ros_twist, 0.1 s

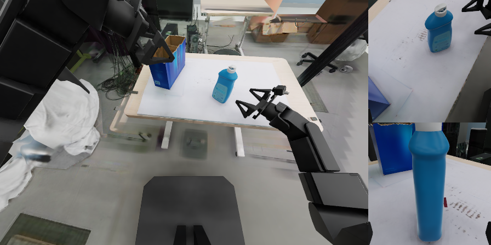R 566 -236 106, 76 65 -7, 65 -76 -1, 99. L 549 83 321, 38 -63 -68, -90 -43 -10, 100. Base. Camera 219 26 485, 50 0 -87, 0 -100 -1

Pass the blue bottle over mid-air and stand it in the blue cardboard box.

right_twist: {linear: {x: 0.023, y: 0.021, z: -0.029}, angular: {x: -0.05, y: -0.06, z: 0.06}}
right_gripper: {position: 0.099}
left_twist: {linear: {x: 0.000, y: 0.000, z: 0.000}, angular: {x: 0.00, y: 0.00, z: 0.00}}
left_gripper: {position: 0.099}
cmd_vel: {linear: {x: 0.000, y: 0.000}, angular: {z: 0.00}}
